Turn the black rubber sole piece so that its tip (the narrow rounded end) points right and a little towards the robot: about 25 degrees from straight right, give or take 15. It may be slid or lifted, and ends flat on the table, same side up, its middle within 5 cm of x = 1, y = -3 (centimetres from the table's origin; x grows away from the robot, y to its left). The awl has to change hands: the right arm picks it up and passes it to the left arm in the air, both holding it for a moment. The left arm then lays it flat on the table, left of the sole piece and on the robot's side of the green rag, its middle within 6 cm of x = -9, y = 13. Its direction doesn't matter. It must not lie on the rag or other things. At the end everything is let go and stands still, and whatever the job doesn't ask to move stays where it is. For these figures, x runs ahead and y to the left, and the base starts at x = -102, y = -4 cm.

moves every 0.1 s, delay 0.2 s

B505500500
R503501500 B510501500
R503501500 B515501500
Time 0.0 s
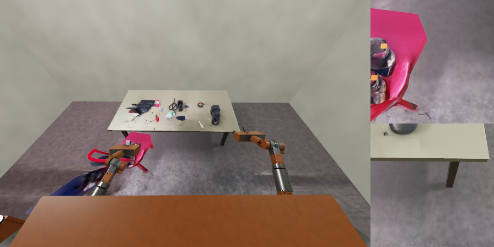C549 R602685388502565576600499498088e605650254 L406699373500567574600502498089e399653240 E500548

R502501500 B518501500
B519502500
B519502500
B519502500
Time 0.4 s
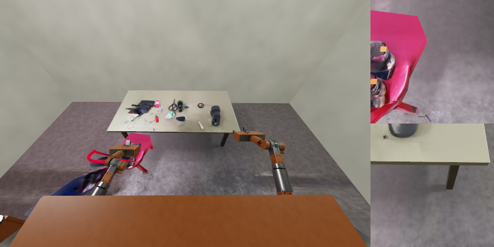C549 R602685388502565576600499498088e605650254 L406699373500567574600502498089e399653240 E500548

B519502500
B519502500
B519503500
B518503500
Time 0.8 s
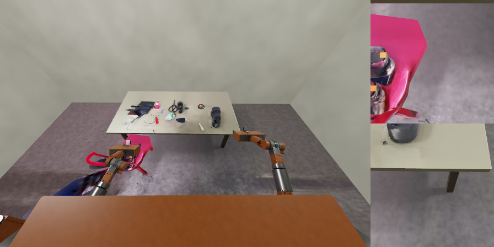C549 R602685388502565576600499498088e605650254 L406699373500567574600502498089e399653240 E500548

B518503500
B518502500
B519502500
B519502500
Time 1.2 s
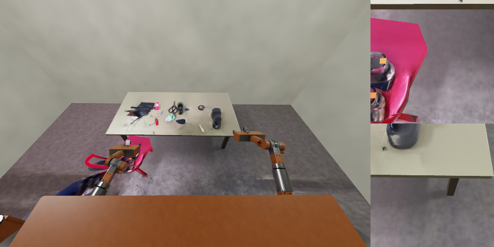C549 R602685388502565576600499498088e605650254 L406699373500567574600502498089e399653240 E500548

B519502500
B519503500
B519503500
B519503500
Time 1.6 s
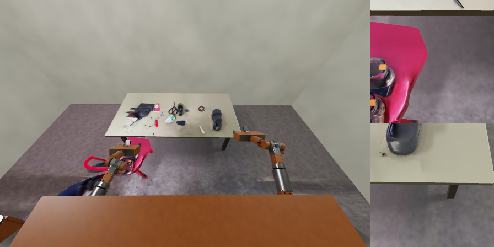C549 R602685388502565576600499498088e605650254 L406699373500567574600502498089e399653240 E500548

B519502500
B519502500
B519502500
B519502500
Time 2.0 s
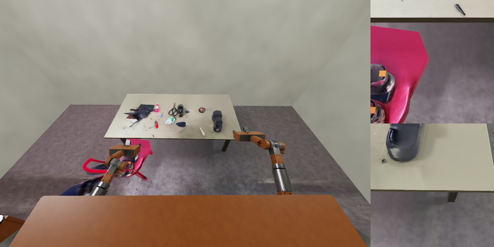C549 R602685388502565576600499498088e605650254 L406699373500567574600502498089e399653240 E500548

B519503500
B519503500
B519503500
B519502500
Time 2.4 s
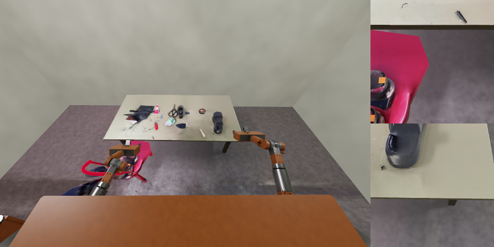C549 R602685388502565576600499498088e605650254 L406699373500567574600502498089e399653240 E500548

B519502500
B518502500
B518502500
B518503500
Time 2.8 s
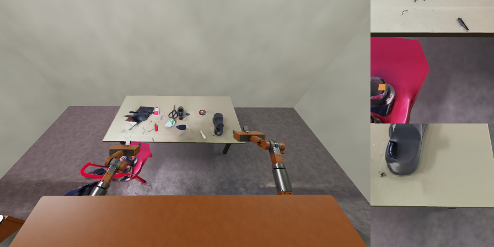C549 R602685388502565576600499498088e605650254 L406699373500567574600502498089e399653240 E500548

B519503500
B519503500
B519502500
B519502500
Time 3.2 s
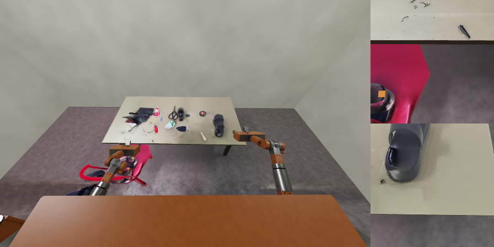C549 R602685388502565576600499498088e605650254 L406699373500567574600502498089e399653240 E500548

B519502500
B519502500
B519503500
B519503500
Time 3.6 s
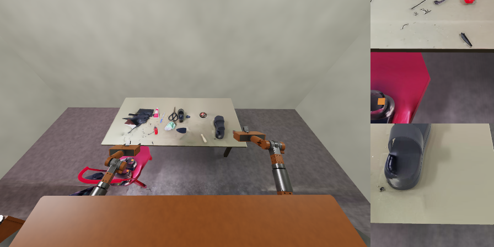C549 R602685388502565576600499498088e605650254 L406699373500567574600502498089e399653240 E500548

B519503500
B519502500
B519502500
B519502500
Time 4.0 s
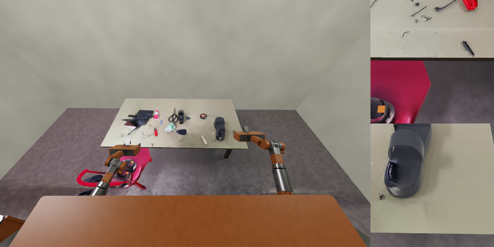C549 R602685388502565576600499498088e605650254 L406699373500567574600502498089e399653240 E500548

B519502500
B519502500
B519503500
B519503500
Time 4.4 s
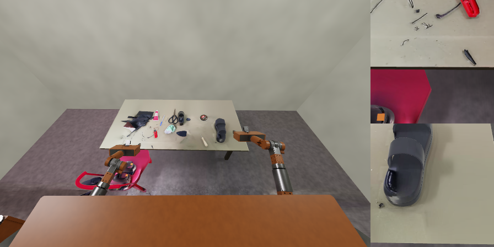C549 R602685388502565576600499498088e605650254 L406699373500567574600502498089e399653240 E500548

B519503500
B519502500
B519502500
B519502500
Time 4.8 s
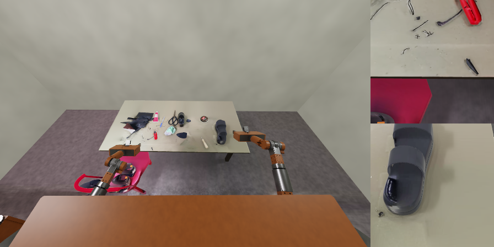C549 R602685388502565576600499498088e605650254 L406699373500567574600502498089e399653240 E500548

B518502500
B518503500
B518503500
B519503500
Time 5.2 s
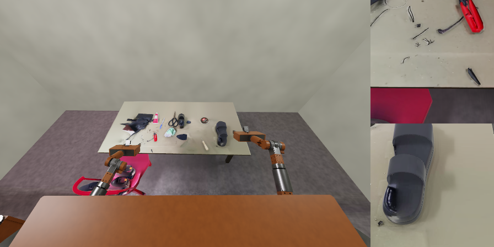C549 R602685388502565576600499498088e605650254 L406699373500567574600502498089e399653240 E500548

B519502500
B519502500
B519502500
B519502500
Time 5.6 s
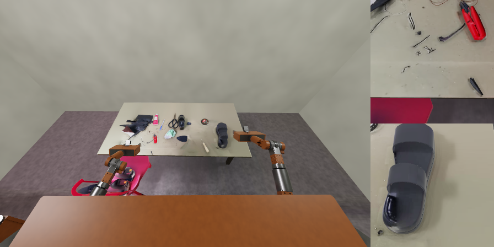C549 R602685388502565576600499498088e605650254 L406699373500567574600502498089e399653240 E500548

B519503500
B519503500
B519503500
B519502500
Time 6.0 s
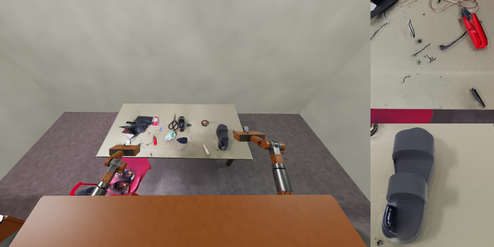C549 R602685388502565576600499498088e605650254 L406699373500567574600502498089e399653240 E500548

B519502500
B519502500
B519502500
B519502500
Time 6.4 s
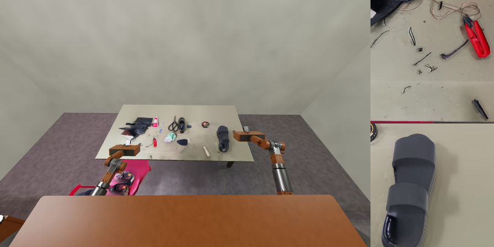C549 R602685388502565576600499498088e605650254 L406699373500567574600502498089e399653240 E500548

B519503500
B518503500
B518503500
B518502500
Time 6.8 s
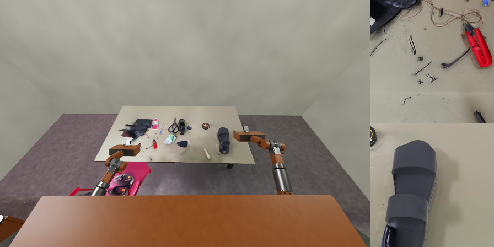C549 R602685388502565576600499498088e605650254 L406699373500567574600502498089e399653240 E500548

B519502500
B519502500
B519502500
B519503500
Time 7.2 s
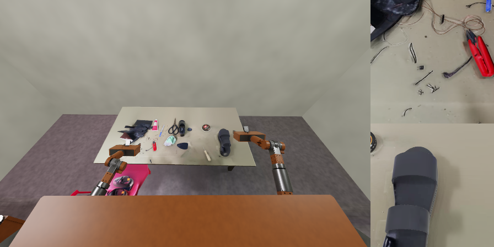C549 R602685388502565576600499498088e605650254 L406699373500567574600502498089e399653240 E500548

B519503500
B519503500
B519502500
B519502500
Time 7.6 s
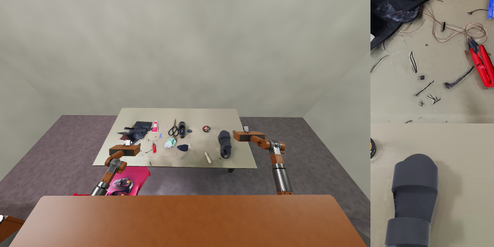C549 R602685388502565576600499498088e605650254 L406699373500567574600502498089e399653240 E500548

B519502500
B519502500
B519503500
B519503500
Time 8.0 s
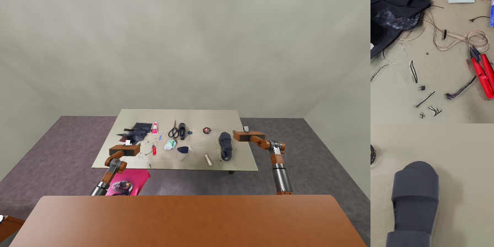C549 R602685388502565576600499498088e605650254 L406699373500567574600502498089e399653240 E500548

B519503500
B519502500
B519502500
B519502500
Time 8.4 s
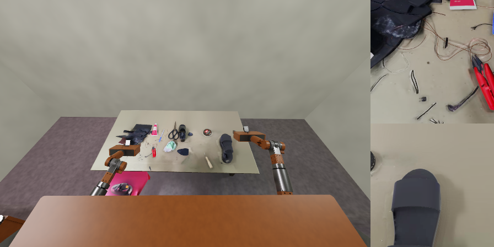C549 R602685388502565576600499498088e605650254 L406699373500567574600502498089e399653240 E500548

B518502500
B518503500
B518503500
B519503500
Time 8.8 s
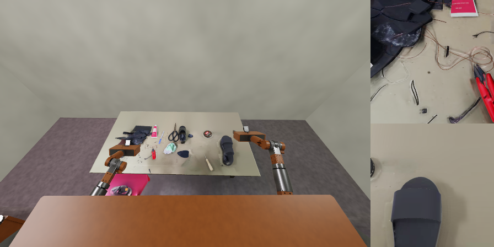C549 R602685388502565576600499498088e605650254 L406699373500567574600502498089e399653240 E500548

B519502500
B519502500
B519502500
B519502500
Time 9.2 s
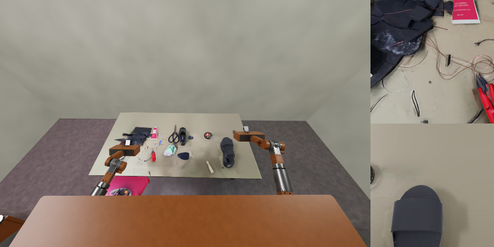C549 R602685388502565576600499498088e605650254 L406699373500567574600502498089e399653240 E500548

B519503500
B519503500
B519503500
B519502500
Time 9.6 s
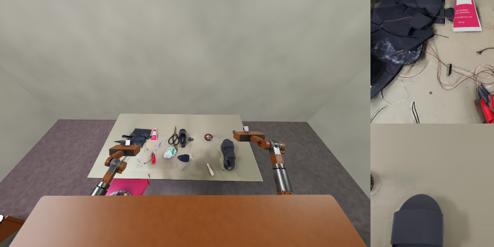C549 R602685388502565576600499498088e605650254 L406699373500567574600502498089e399653240 E500548

B519502500
B519502500
B519502500
B519502500
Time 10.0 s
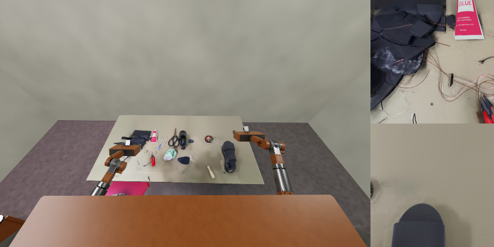C549 R602685388502565576600499498088e605650254 L406699373500567574600502498089e399653240 E500548

B519503500
B519503500
B519503500
B519502500
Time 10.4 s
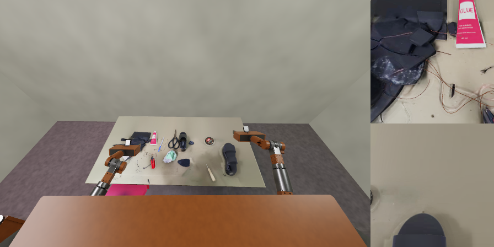C549 R602685388502565576600499498088e605650254 L406699373500567574600502498089e399653240 E500548

B518502500
B518502500
B518502500
B519503500
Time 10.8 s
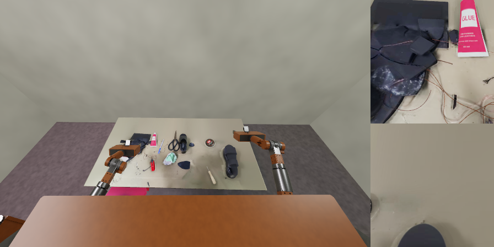C549 R602685388502565576600499498088e605650254 L406699373500567574600502498089e399653240 E500548

B519503500
B519503500
B519502500
B519502500
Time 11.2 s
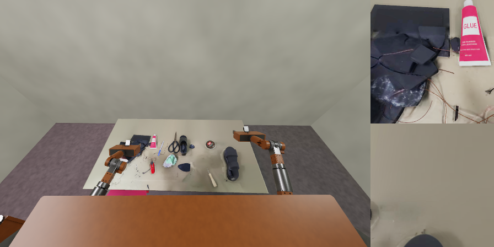C549 R602685388502565576600499498088e605650254 L406699373500567574600502498089e399653240 E500548

B519502500
B519502500
B519503500
B519503500
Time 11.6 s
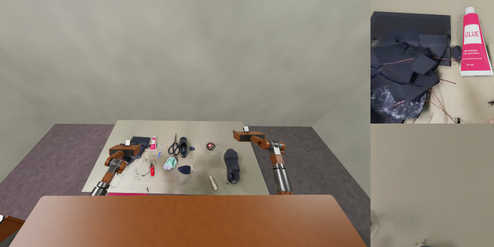C549 R602685388502565576600499498088e605650254 L406699373500567574600502498089e399653240 E500548

B519503500
B519502500
B519502500
B519502500
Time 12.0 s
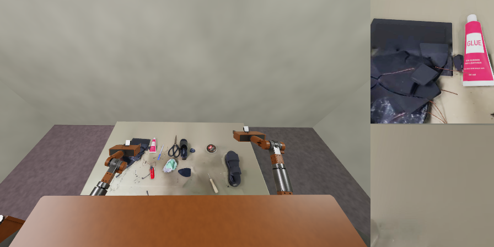C549 R602685388502565576600499498088e605650254 L406699373500567574600502498089e399653240 E500548

B519502500
B514502500
B509502500
hold
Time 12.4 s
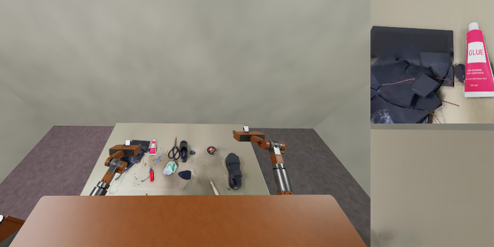C549 R602685388502565576600499498088e605650254 L406699373500567574600502498089e399653239 E500548

hold
hold
hold
R488502493497501500500 L504499495499505500460
R476504487494502500500 L508499490498510500460
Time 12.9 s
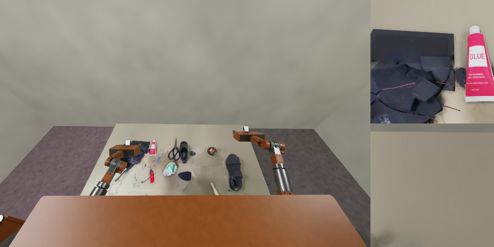C549 R602685388502565576600499498088e604650254 L406699373500567574600502498089e398652240 E500548

R460506480491502501500 L510497484497516501471
R451508473488503501500 L513496479496521501483
R446507472487503501500 L513496477496522502495
R446507472488503502500 L513496478496522502500
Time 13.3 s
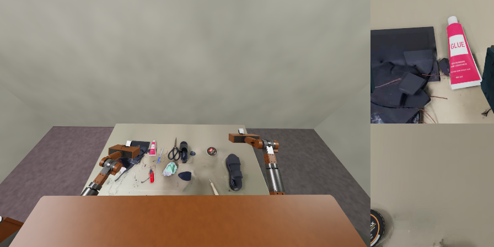C549 R591687380504574567600499495088e596651254 L411698369514570571598501479052e385649240 E500548

R446507472488504502500 L513496478497522502500
R448508472488504502500 L512495479497521503500
R446507473488508503500 L513496478497521503500
R447508472487512503500 L513496479497521503500
